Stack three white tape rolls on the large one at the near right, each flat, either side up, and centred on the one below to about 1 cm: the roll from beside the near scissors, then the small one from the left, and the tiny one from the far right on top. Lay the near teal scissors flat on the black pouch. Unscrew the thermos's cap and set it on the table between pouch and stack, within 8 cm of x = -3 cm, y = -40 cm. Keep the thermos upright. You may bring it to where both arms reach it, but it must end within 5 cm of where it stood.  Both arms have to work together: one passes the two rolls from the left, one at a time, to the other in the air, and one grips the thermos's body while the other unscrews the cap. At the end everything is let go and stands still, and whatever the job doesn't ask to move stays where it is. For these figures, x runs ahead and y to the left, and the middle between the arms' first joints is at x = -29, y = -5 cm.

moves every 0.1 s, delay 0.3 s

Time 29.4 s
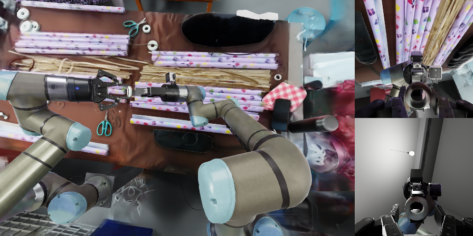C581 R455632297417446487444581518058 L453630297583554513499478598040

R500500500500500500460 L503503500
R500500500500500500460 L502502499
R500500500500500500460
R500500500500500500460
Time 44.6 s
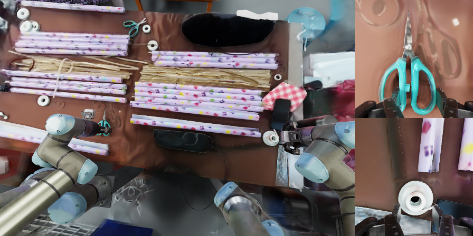C581 R618688255499600500502500600052 L393703266500600500600500495056

L500483500
L500489501
L501495501
hold
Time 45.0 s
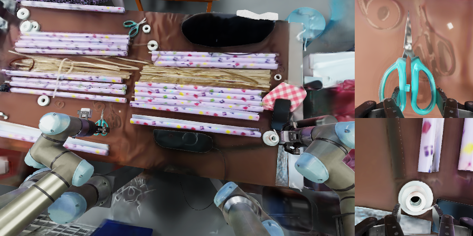C581 R618688255499600500502500600052 L393697266500600500600500495056

hold
L505498502500503500490
L520495506500512500490
L542492510500524500490
L564489511500536500490
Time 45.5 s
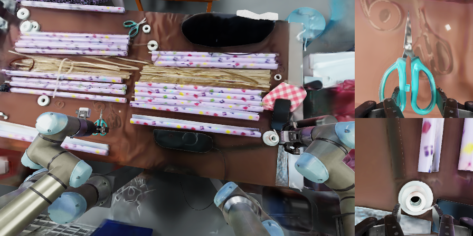C581 R618688255499600500502500600052 L393695266500600500600500494056

L582487507500544500490
L596486500500551501490
L605485489500555501490
L607486478500556501490
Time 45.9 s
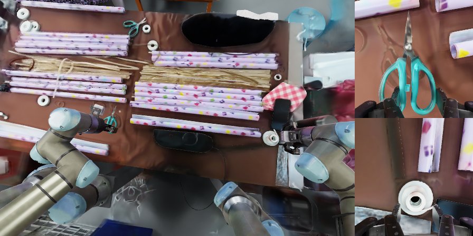C581 R618688255499600500502500600052 L410692269500600500593500462056

L603487467500554500490
L594489460500550500490
L579491458500543500490
L560493463500533500490
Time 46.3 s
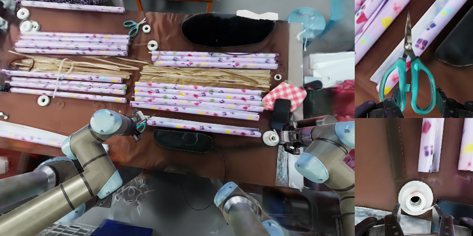C581 R618688255499600500502500600052 L443687266500600500555500416056

L537496475500520500490
L516498488500509500490
L504500497
hold
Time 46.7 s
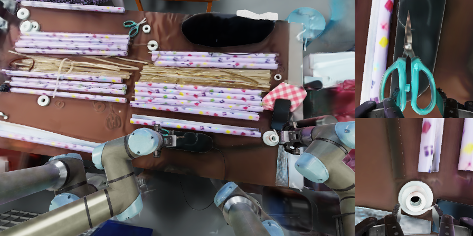C581 R618688255499600500502500600052 L475684251500600500498500400056

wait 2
R502499504
R508495515500503500500
R516492532500506500500
R523490549500509500500
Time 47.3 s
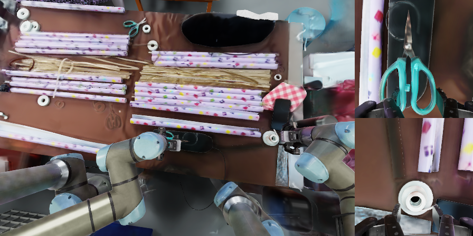C581 R618688255499600500502500600052 L477683249500600500493500400056

R527491564500511500500
R529493576500513500500
R528498585500515500500
R525504591500515500500
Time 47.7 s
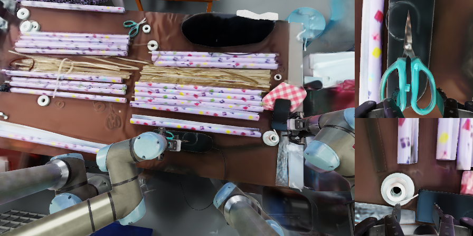C581 R624685268500600500510500599052 L477683249500600500493500400056

R519511592499515501500
R513517590499515501500
R507522583499515501500
R502524574500513500500
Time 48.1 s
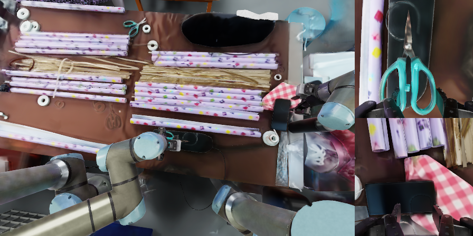C581 R634684299500600501528499596052 L477683249500600500493500400056

R498524561500511500500
R496520545500508500500
R496514527499505500500
R498507511
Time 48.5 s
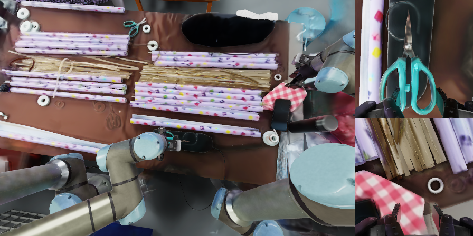C581 R637691329500600500545500589052 L477683249500600500493500400056

R499503502
R500502499
R500502499
R500502499
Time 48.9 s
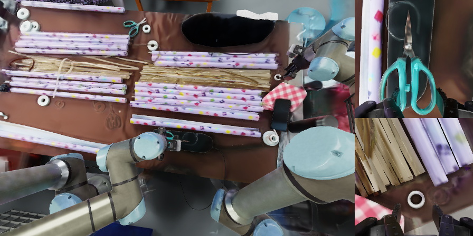C581 R636695339500600500550500586052 L477683249500600500493500400056

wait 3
L502500515
L504500545
L503500558500499500490
L500501539
L499501512
hold
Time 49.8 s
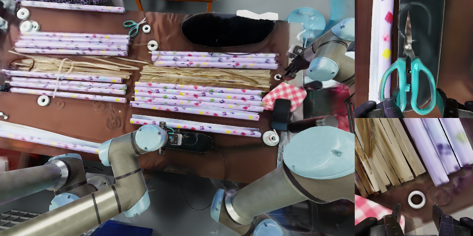C581 R636695339500600500550500586052 L478683258500600500493500400056

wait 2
L500499484
L497499454
L496499442
L497500463
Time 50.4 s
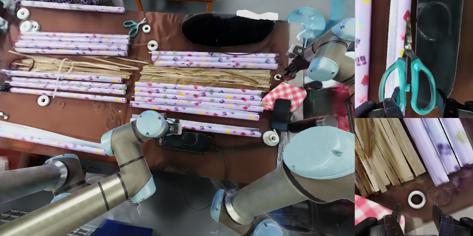C581 R636695339500600500550500586052 L478684264500600500494500400056

L499500490
hold
hold
hold
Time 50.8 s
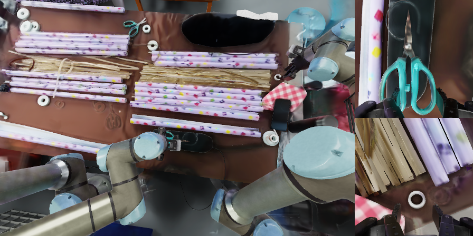C581 R636695339500600500550500586052 L477684249500600500494500400056

hold
R499506501 L500505500
R498512502 L500510500
R498516503 L500515500
R497516503 L500515500
R497516503 L500515500
R497510502 L500510500
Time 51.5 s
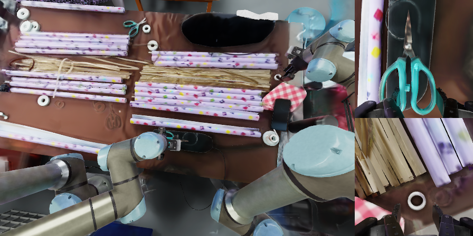C581 R636698339500600499550500586052 L477686249500600500494500400056

R498509502 L500510500
R498509501 L500510500
R499510501 L500511500
R499507501 L500508500
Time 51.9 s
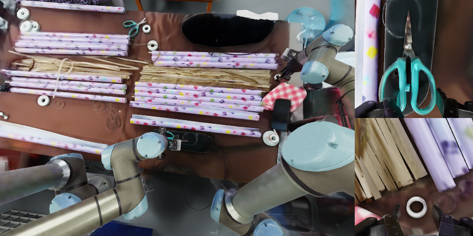C581 R635703340500600499550500586052 L477690249500600500494500400056

R499504501501500500460 L500505500500501501514
R499502501501500500460 L499503500500501501514
R499500500500500500460 L500501500500501500514
R500498501500500500464 L500500500500500500508
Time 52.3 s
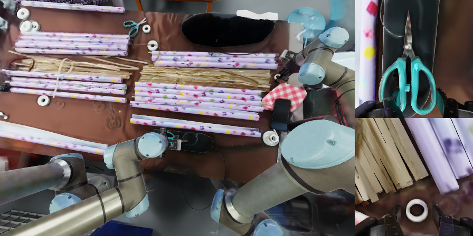C581 R635706340500600500550500586052 L477693249500600500494500400056

R500498501500500500466
R500499501501500500466
R500493501500500500466 L501494500
R500487500 L501488500
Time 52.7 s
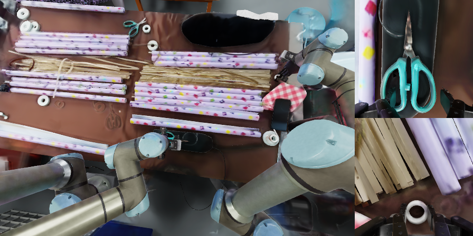C581 R635707340500600500550500586034 L477694249500600500493500400070

R500482500 L500483500
R500483501 L500484500
R500483501 L500484500500500500518
R500483501 L500484500500500500518
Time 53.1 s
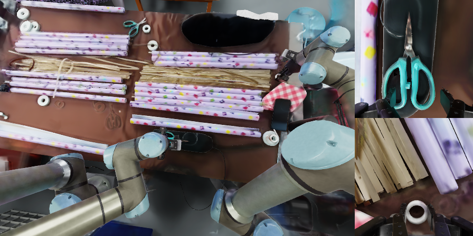C581 R635704340500600499550501586034 L477691249500600500493500400070

R500482500 L500483500500500500517
R500482501 L500483500500500500505
R500488501 L501489500
R500494501 L500495500
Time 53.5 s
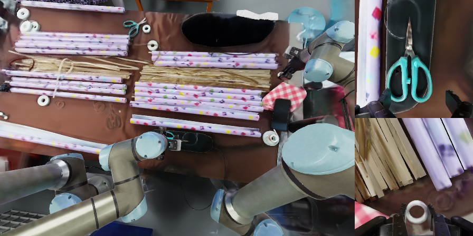C581 R635698340500600499550501586034 L477686249499600500493500400086

hold
hold
hold
R500497496
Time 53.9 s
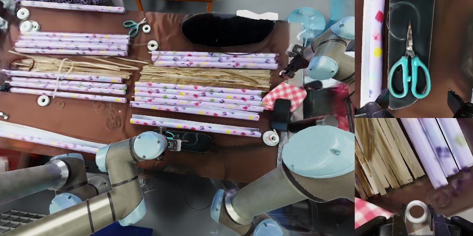C581 R635695340500600500550500586034 L477682249499600500493500400088

R502492484500497500490
R503486466500494500490
R505480448500491500490
R502477434500489500490
R499477421500487500490
R493481412501485500490
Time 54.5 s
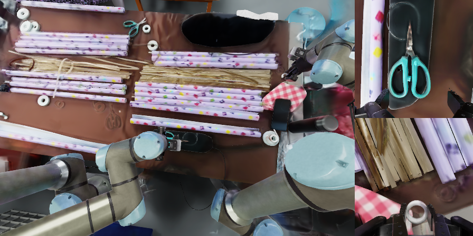C581 R635691332500600500546500589034 L477682249499600500493500400088

R487486407501485500490
R480492406500484500490
R475498409500485500490
R472504415500486500490
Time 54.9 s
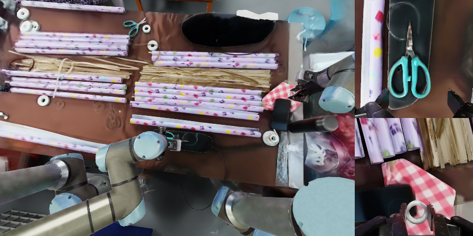C581 R634683303500600500530500595034 L477682249499600500493500400088

R471509425500488500490
R473512438500489500490
R478512453500492500490
R486508471500495500490
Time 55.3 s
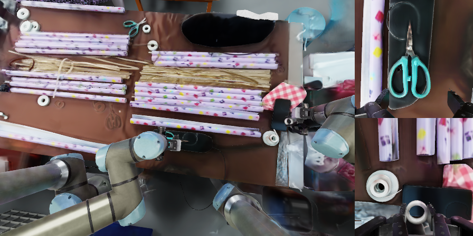C581 R625683271500600500512500599034 L477682249499600500493500400088

R494504488
R499501497
hold
hold
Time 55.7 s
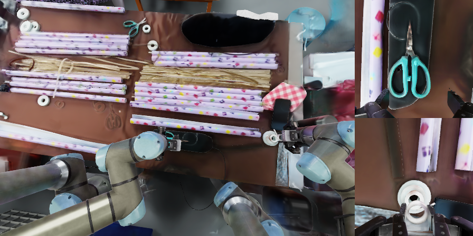C581 R617686255500600500502500600034 L477682249499600500493500400088

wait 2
R500507499
R500513499
R500518499
R500517500
R500515500
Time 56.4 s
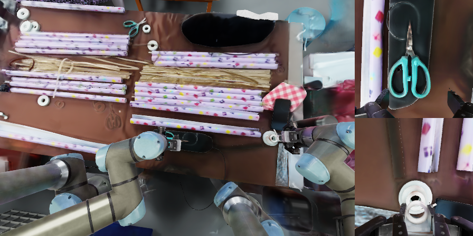C581 R617687255500600500502500600034 L477682249499600500493500400088

R500513500
R499513500
R499511500
R500508500
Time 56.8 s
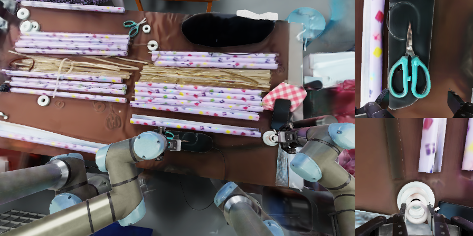C581 R617693254500600500502500600034 L477682249499600500493500400088

R500504500500500500540
R500503500500500500540
R499501499500500500540
R499501499500500500540
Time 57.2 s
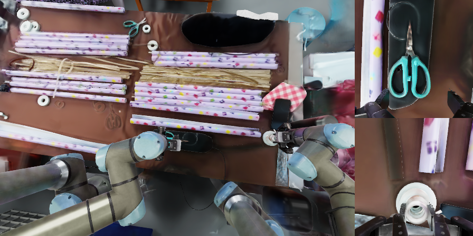C581 R617696255500600500502500600034 L477682249499600500493500400088

R499495500500500500533
R500489500500500500521
R500483501500500500509
R501482501
